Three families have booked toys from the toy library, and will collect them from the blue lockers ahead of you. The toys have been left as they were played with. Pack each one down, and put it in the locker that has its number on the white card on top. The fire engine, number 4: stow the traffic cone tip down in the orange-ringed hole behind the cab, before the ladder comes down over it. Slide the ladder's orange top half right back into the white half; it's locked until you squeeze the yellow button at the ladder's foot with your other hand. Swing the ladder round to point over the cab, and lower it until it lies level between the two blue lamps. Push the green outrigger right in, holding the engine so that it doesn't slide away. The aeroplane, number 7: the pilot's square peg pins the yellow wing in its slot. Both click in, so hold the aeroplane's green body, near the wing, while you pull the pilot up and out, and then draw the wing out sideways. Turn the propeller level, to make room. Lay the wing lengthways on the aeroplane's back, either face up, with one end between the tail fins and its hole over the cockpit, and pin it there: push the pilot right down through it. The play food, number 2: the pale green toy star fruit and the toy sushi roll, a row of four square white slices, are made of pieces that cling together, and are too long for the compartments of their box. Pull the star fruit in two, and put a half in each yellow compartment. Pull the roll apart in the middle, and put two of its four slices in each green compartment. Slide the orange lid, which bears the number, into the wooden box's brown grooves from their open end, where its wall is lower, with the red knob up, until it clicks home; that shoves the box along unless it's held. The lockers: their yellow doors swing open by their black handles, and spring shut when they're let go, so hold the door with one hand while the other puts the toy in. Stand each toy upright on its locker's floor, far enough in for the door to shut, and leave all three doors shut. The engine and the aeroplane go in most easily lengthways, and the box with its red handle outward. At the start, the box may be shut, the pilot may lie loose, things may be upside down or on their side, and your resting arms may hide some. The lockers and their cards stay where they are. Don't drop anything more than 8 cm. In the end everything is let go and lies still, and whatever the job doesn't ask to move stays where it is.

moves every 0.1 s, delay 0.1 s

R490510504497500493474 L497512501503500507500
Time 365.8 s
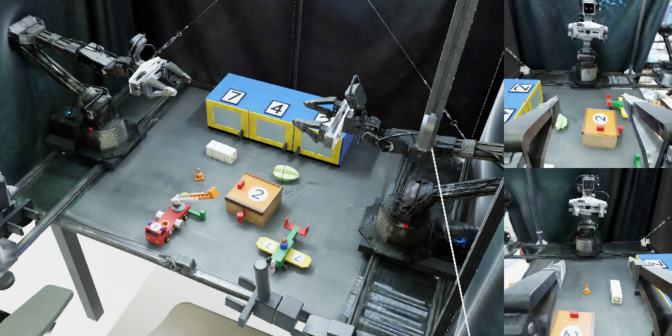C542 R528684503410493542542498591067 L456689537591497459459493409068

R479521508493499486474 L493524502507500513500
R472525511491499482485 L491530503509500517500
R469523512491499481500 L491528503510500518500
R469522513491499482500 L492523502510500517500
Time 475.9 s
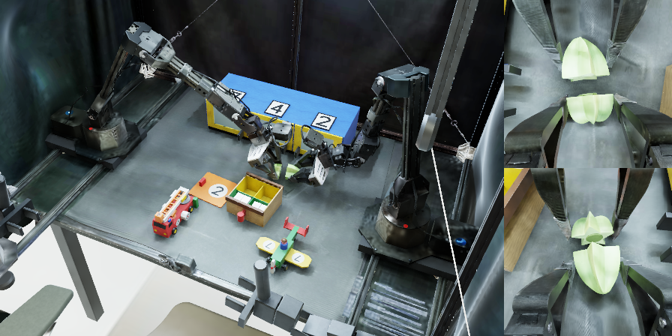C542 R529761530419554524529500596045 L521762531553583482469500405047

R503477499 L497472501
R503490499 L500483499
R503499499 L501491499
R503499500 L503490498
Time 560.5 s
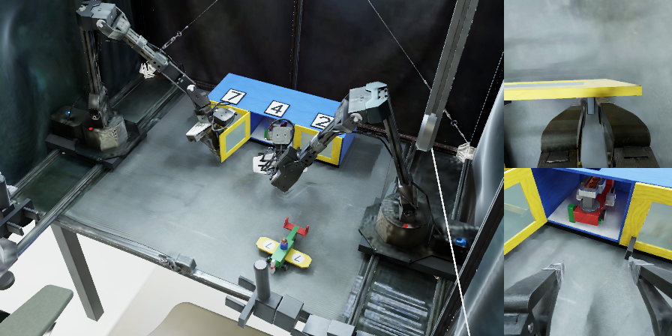C542 R521748538501536593600499499067 L476760549536590474440501420008

R502498489501495500500
R502498490501496500500
R501498489501495500500
R501498491501496500500
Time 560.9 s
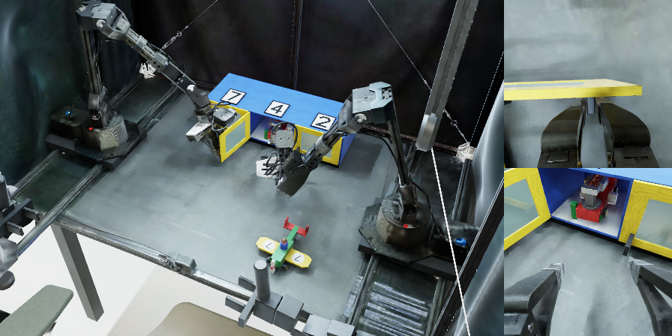C542 R522748535497535594600500504067 L476760549536590474440501420008

R500498494
R499499497
R500499498
R500500497
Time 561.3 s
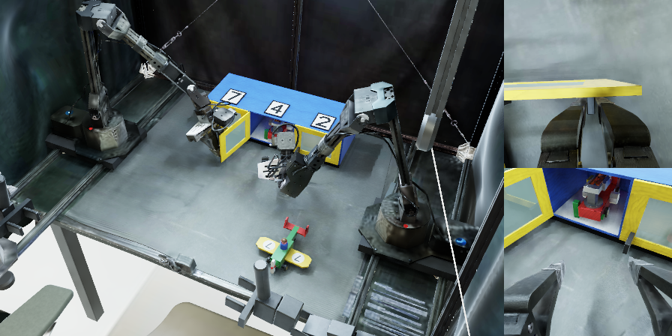C542 R522748534494535594600499506067 L476760549536590474440501420008

R500499498
R500499498
hold
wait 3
L501499500500500500518
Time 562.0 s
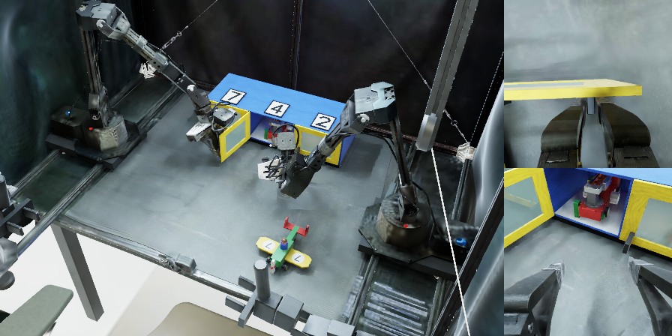C542 R522747534494534594600499507067 L476760549536590474440501420008

L500499500500500500518
L498502500500500501511
L496503498
L495503497
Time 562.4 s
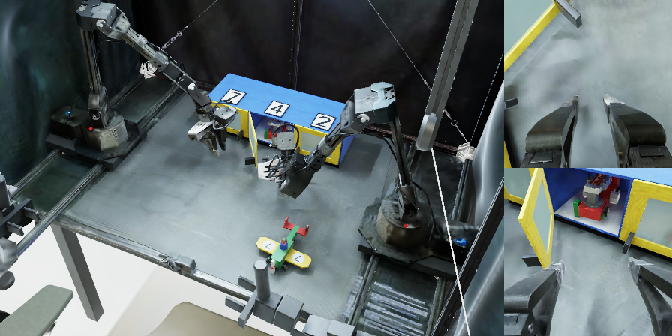C542 R522747534494534594600499507067 L478760550537589474441502419025

L495503498
L495503498
L497502498
L497502499
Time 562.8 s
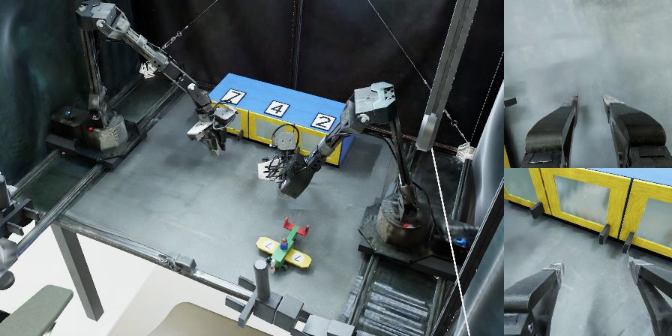C542 R522747534494534594600499507067 L477760550537589474441501420025

L497503499
L498502499
L498502499
L498501498
L498502499
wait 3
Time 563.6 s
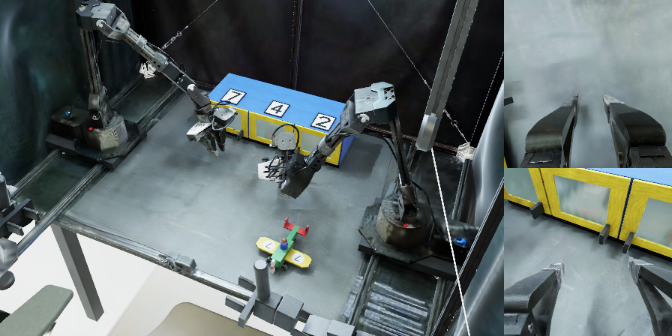C542 R522747534494534594600500507067 L476760550536590474441501420025

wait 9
R500498493497493498480 L503499493505503496500
R500495486494486496480 L506497485511507491500
R500494481492481494488 L508495477513511487500
R500495480492480494500 L509492474512512485500
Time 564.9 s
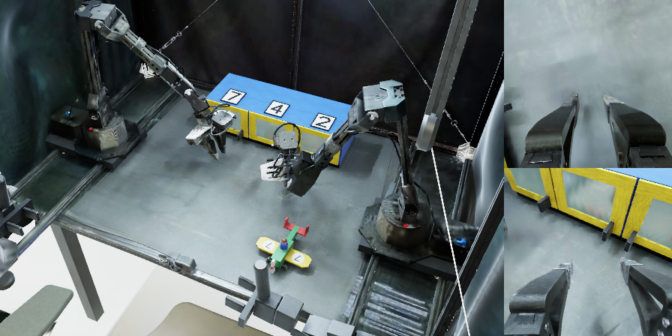C542 R522746531486539591599497517048 L477761547540589479438510422025

R501496480492480494500 L510491473509512483500
R501496480492479494500 L512490472506513481500
R500497479492479494500 L512489469501514481500
R501499479493479494500 L512490468497515482500
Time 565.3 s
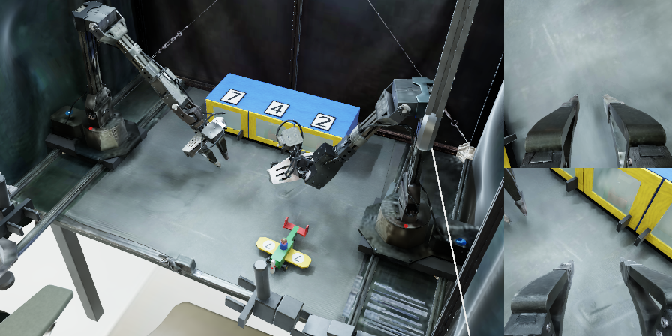C542 R521744523466549581591494542047 L481758537554582480432529433025

R502500480493480495500 L511492472494512486500
R502501488496487497500 L507495478494511492500
R503502489496487497500 L506496477492513493500
R503504485496483495500 L508496474490515495500
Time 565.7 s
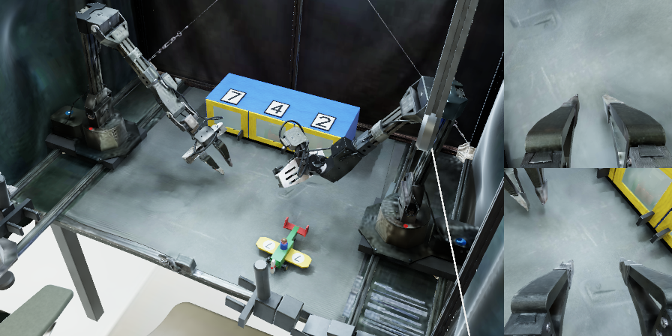C542 R521743516452555568579493561047 L483756526562571466428534440025

R503503481496480495500 L510493473486515497500
R503503480496480495500 L512492474486515499500
R503504478497479495500 L513490474486516500500
R503504478497479495500 L513490475487516503500
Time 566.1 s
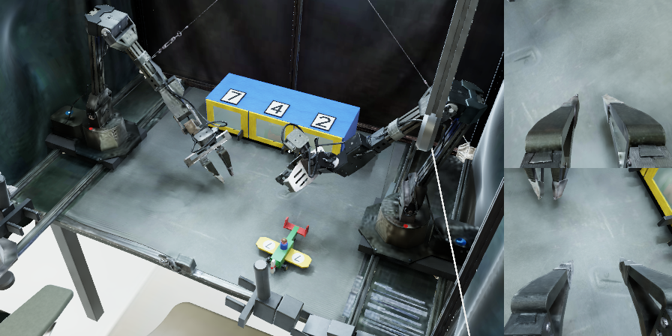C542 R521742509440560553561493579047 L485756516555563445418525448025

R503505478498479494500 L512491477489517505500
R503504479499479494500 L513490478492518505500
R503504478499479494500 L512490479494519505500
R503505478500479493500 L512491481497519506500
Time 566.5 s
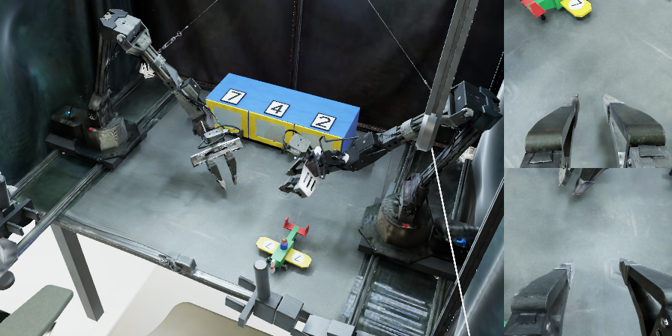C542 R521742500431564535538491592047 L486754506535558427407511464025

R504505479500479492500 L512491481499520506500
R504505479500480492500 L513490483503519505500
R503504480500480492500 L512491483505519504500
R501502481500480493500 L510492490504513501500
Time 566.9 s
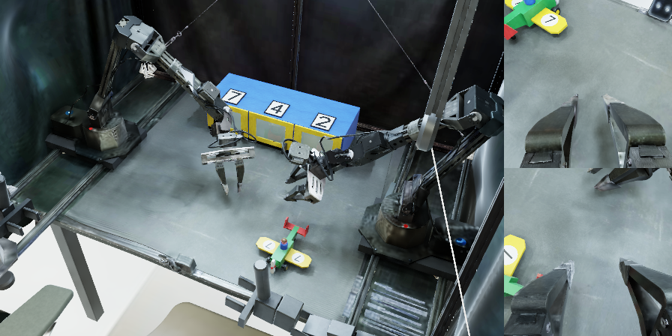C542 R523744492430570517511488599047 L488753499511560421401500486025

R499500482500480493500 L507491494502507499500
R498498484500481493500 L506492498
R497498484500480493500 L507492499
R497498485501480493500 L507492499
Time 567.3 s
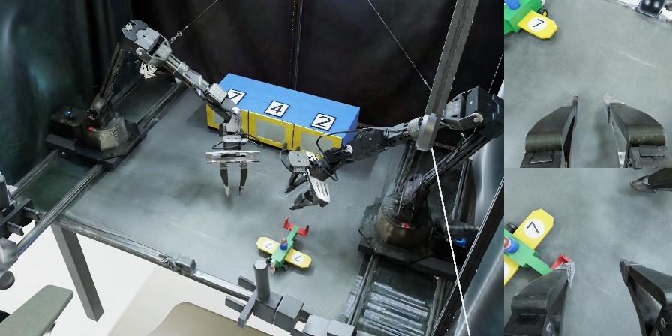C542 R524744484435576500484486598047 L489753498502563422400498495025

R498499485501480493500 L507492499
R498499485500480492500 L505493500
R498501485500480492500 L504495500
R498502484500480492500 L503496500
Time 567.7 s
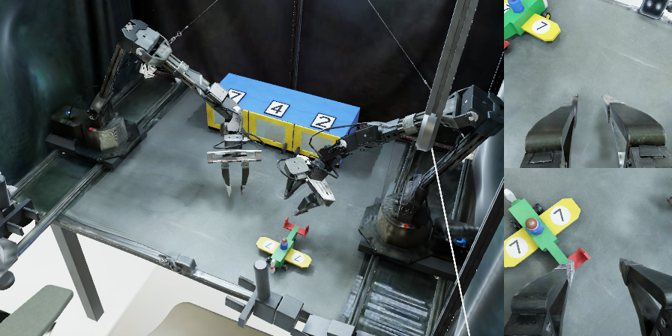C542 R525744478444582486459487590047 L490752497503563422400499495025

R497501484500480493500 L501497500
R497502483500479493500 L501497500
R497503484500478493500 L501497501
R498504484499479493500 L500498500
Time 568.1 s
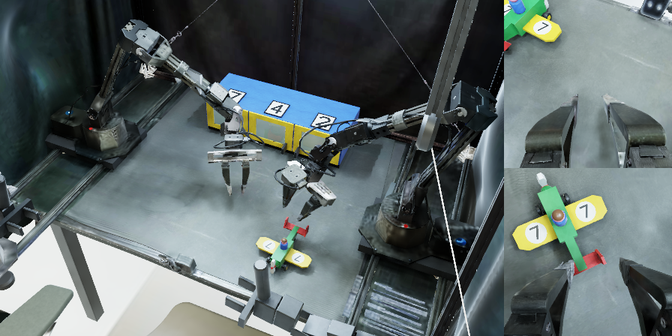C542 R526746473457587475437490577047 L490752497503563422400499495025

R498504483499479493500 L500498501
R497504483499480493500
R498506484499480493500
R497503489498487496500
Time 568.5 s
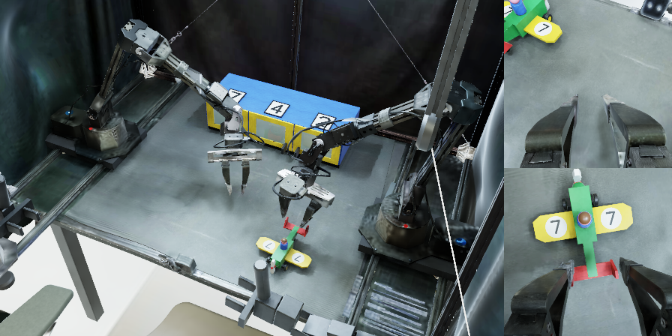C542 R526748467472590467419496558047 L490751497504563422400500495025

R495505493498494498500
R494507496
R494507495499498499500
R494507495
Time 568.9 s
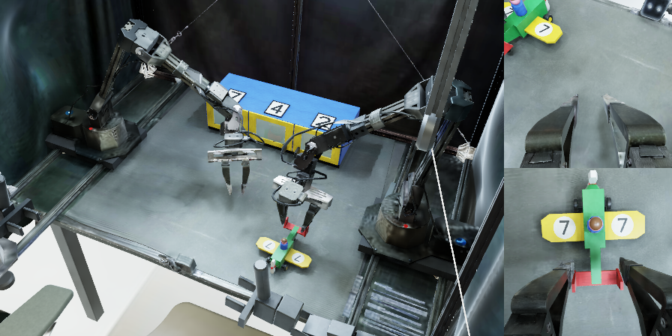C542 R527750465478591465414499551047 L490751497504563422400500495025

R494507495
R494507496
R495506496
R496504497
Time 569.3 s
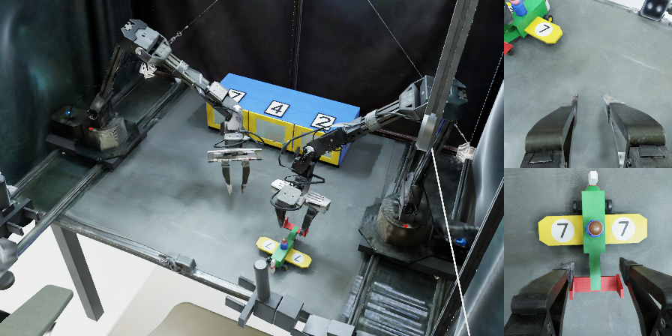C542 R525752464478591465413498550047 L490751497504563422400500495025

R498503497
R499502497
R499501497
R499502497
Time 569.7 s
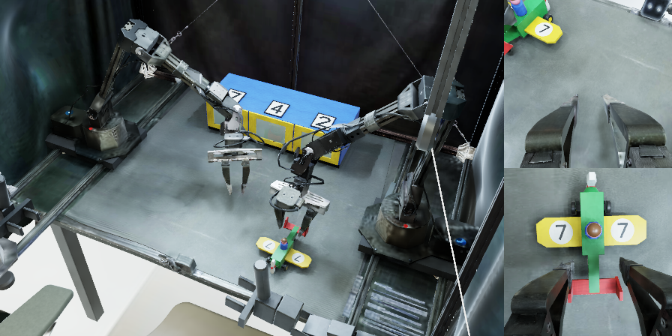C542 R525753464478591465413498550047 L490751497504563422400500495025

R499501498
hold
hold
hold
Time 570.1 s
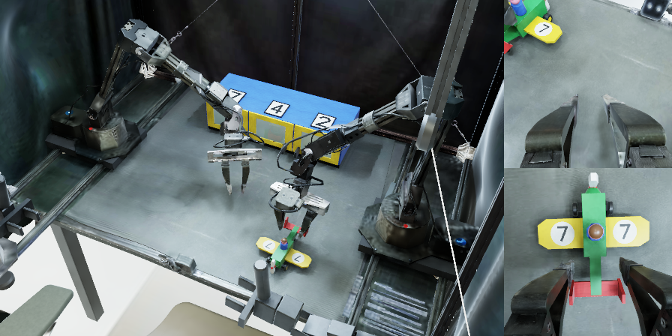C542 R525754464479591464413500550047 L490751497504563422400500495025

R498499501
hold
R498505498
R497510496
R498512495
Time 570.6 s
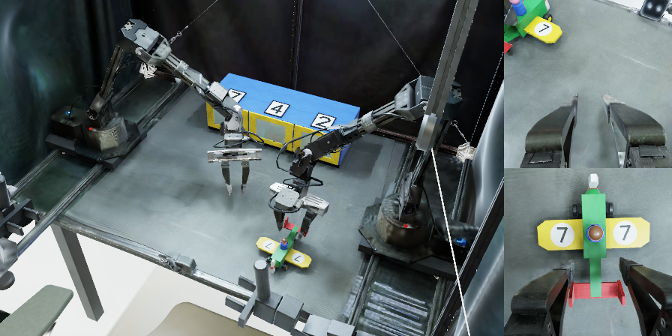C542 R524755463478591463413499550047 L490751497504563422400500495025

R500511496
R503510496
R504511497
R505512497
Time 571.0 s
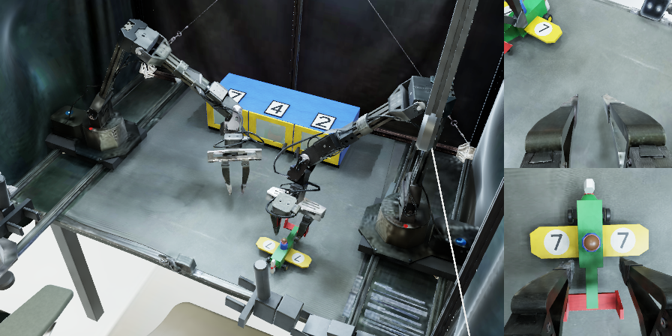C542 R522757462477590463413498550047 L490751497504563422400500495025

R505512497
R505510497
R506508497
R507505498
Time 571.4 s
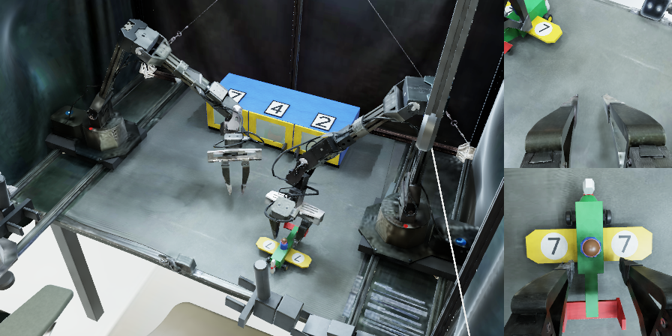C542 R522759461477590463413498550047 L490751497504563422400500495025

R507504499
R507504499
R507504499
R506503500
R505503499
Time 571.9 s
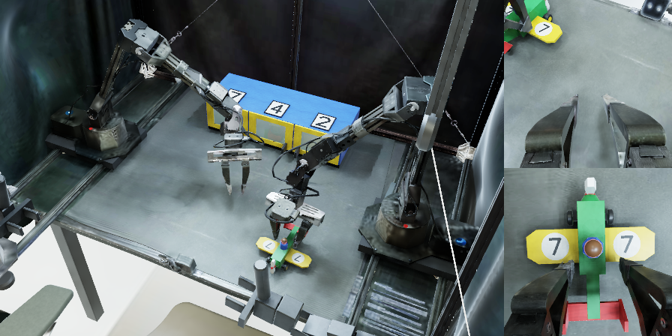C542 R522760461478590463413499550047 L490751497504563422400500495025

R503502500
R502501500
hold
hold
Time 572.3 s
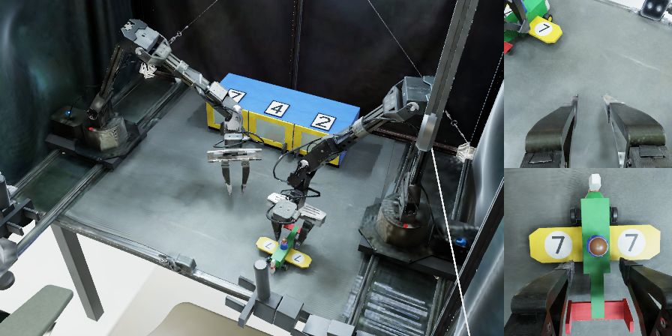C542 R523761461478591463413499550047 L490751497504563422400500495025

R500500500500499500460
R500500500500499500460
R500500500500499500468
R500500501500499500474
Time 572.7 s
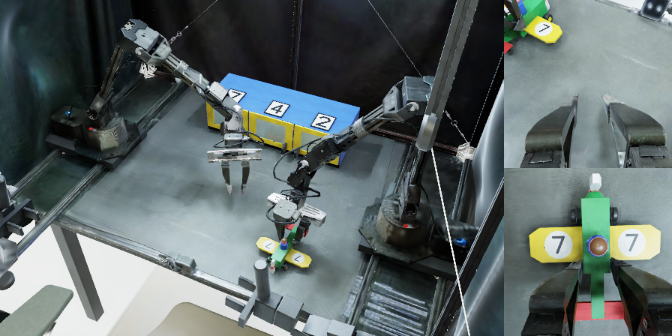C542 R523761461478591463413499550028 L490751497504563422400500495025

R500500500500499500474
R500500500500500500474
hold
hold
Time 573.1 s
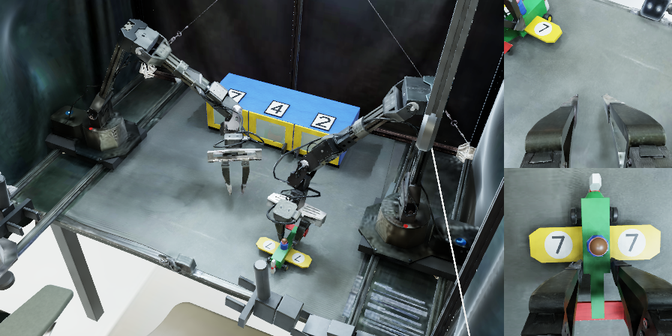C542 R524761461479591463413499549028 L490751497504563422400500495025

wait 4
R504486499500503500490 L501493499
R509472497500506500490 L501487500
R509468496500506501490 L501484500
R518470492501510501490 L503494499
R525473490501515500490 L504506499
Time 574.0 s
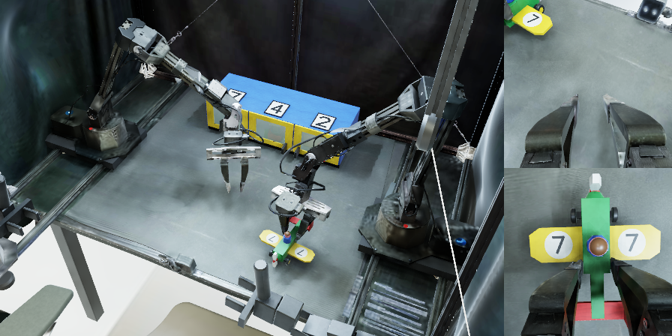C542 R527752460476591466418500558028 L489749497503563422400498495025

R522480491501512501490 L504510499
R522480490500512501490 L503509499
R525478491500516501490 L501506499
R518483492500511501490 L501504500
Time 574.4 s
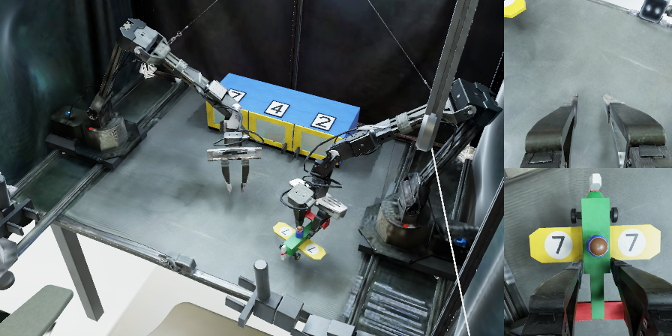C542 R534745457470591470429500571028 L490750497504562422400500495025

R516486494501510501490 L501505500
R516486494501514500490 L501504500
R515485494501517500490 L501505500
R512486495501516501490 L501504499
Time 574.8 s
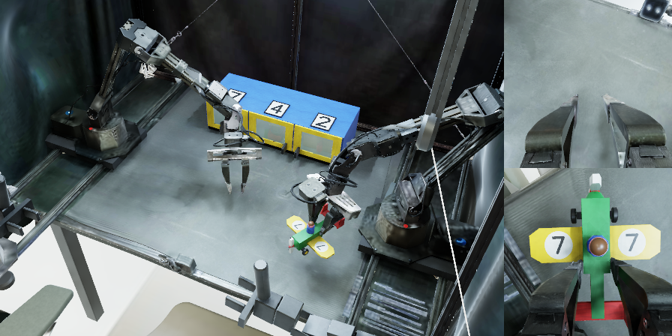C542 R541739454465591476444500583028 L490750497504562422400500495025

R507490499501517501490
R504493501501518501490
R499496502502519501490
R496497504502519501490
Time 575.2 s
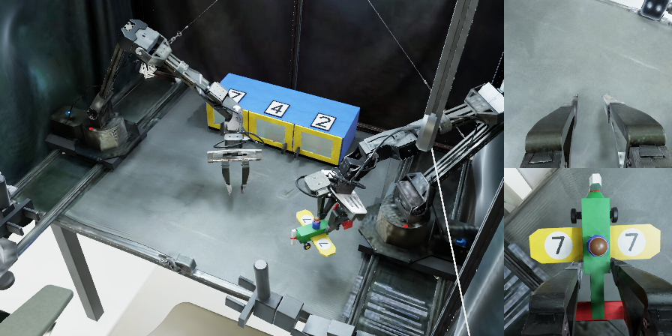C542 R543735454461591485466501594028 L490751497503563422400499495025

R492498505502520501490
R490498505501521501490
R487496505501521502490
R486494503501520502490
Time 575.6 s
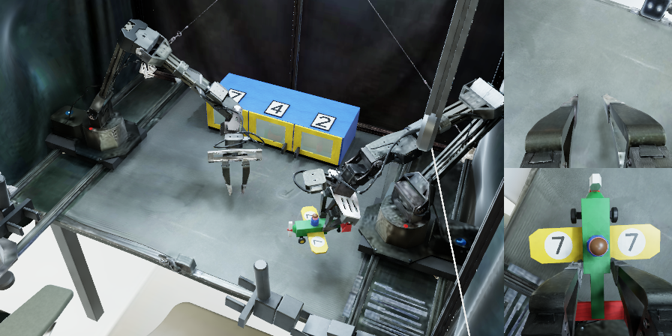C542 R543736456459591498497501600028 L490751497504563422400499495025

R485494503501520502490
R486494503501520502490
R486494504502520503490
R486494504502520503490
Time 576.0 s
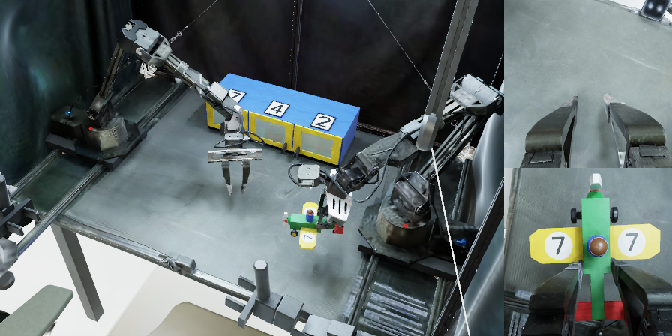C542 R540736458460591508521500598028 L490751497504563422400499495025

R486494503501520502490
R486494503501521502490
R486495503501521502490
R486494502501521502490
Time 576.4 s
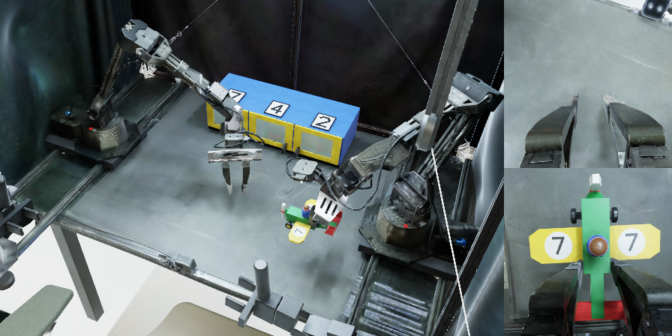C542 R538736460464591520547500588028 L490751497504563422400500495025

R486494503501521502490
R486494504501521502490
R482497505501521503490
R478500507501521503490
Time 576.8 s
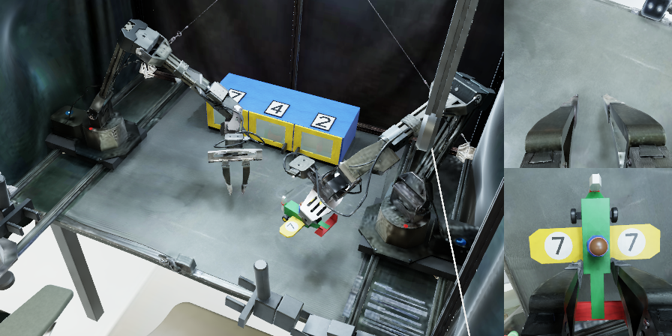C542 R535736462471591529570499572028 L490751497504563422400500495025

R472505511501521502490
R468509514501522502490
R464513517500521502490
R461514516500519503490
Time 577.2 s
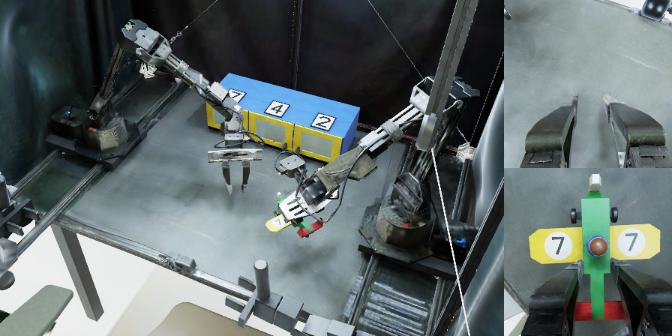C542 R527740466481591537586498550028 L490751497504563422400500495025

R467511514500515503490
R467511514501514502490
R464513514501513502490
R462515516501515503490
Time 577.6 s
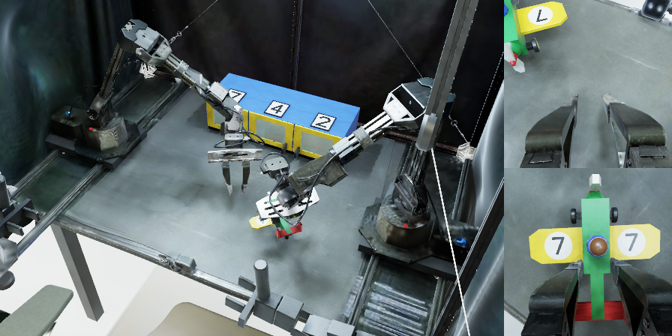C542 R517746470488591540595498532028 L490751497504563422400500495025

R462514516500514503490
R465512515500512503490
R470510513500511503490
R475507510500509503490
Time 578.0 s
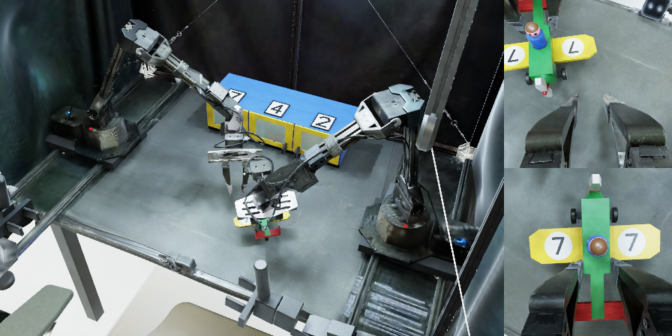C542 R506754476496591542599498515028 L490751497504563422400500495025

R480503507500506503490
R485502505500504503490
R489503504500503503490
R490503504500502503490
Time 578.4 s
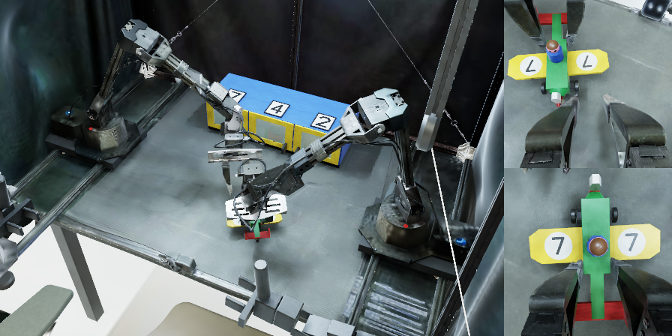C542 R503758477498591542600498510028 L490751497504563422400500495025

R491502503500501503490
R491501504501501503490
R490501504501501503490
R491501503500501503490
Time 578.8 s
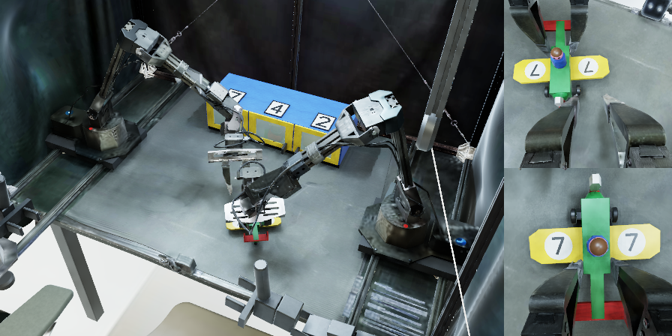C542 R502760478499591542600498508028 L491751497504563422400500495025

R492501502500501503490
R493499501
R494500501
R495500500
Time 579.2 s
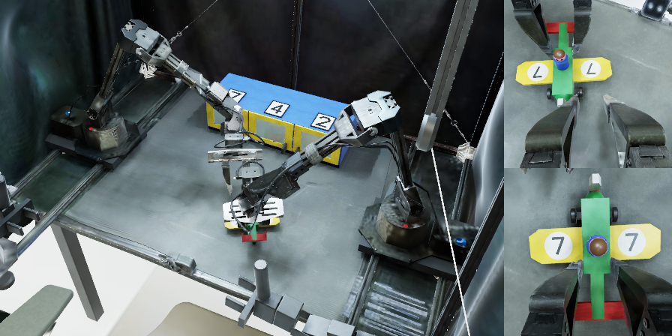C542 R501761478498590543600498507028 L491751497504563422400500495025

R495500501
R495500501
R494499501
R495500501
R495500501
R495500501
R495500501
R495500501
R496500501
R495500501
R496500501
R495500501
R495500501 L501505499499499499500
R495500501 L503511498
R495500501 L504514498
R496500500 L506513499500498501500
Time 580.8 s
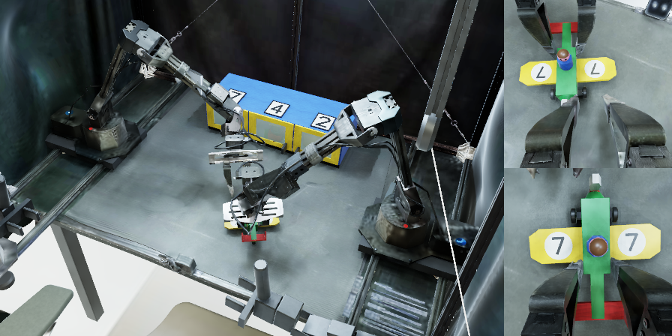C542 R501761478498590543600499507028 L492753497505562422400501494025

R495500500 L511507500
R495499501 L515502501
R496500501 L511501501
R496500501 L509502502
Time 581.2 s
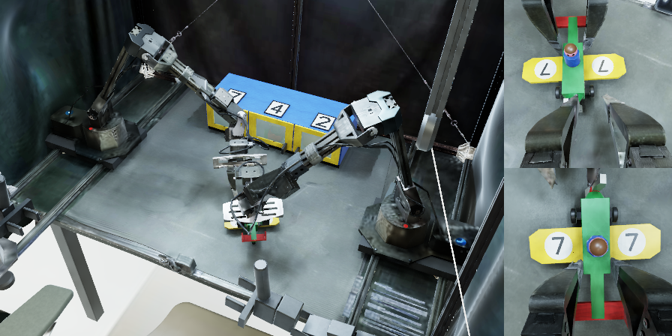C542 R501761478498590543600499507028 L495756496506562422400501494025

R495500501 L510502503
R496500501 L511503504
R495500501 L508503503
R495500501 L505504503
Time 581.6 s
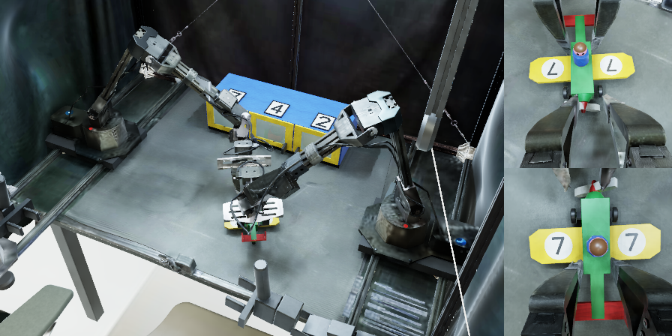C542 R501761478498590543600499507028 L498756496506562422400501494025

R496500501 L503506503
R495500501 L503508503
R496500501 L504507503
R495500501 L504504503
